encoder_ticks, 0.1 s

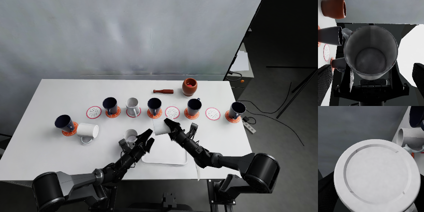R joints 55 84 -21 10 -57 81, 275 -33 218, 77 64 -3, 1 -7 -100, 79. L joints -53 71 -12 -18 -55 -83, 220 53 214, 77 -64 7, -3 7 100, 99. Camera -94 26 952, 55 -2 -84, -4 -100 0
2675,3007,1814,2161,1401,2970,79,1439,2850,1917,1848,1419,1105,99

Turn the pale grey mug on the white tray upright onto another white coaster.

2677,3008,1814,2161,1396,2968,39,1442,2850,1916,1855,1419,1103,100
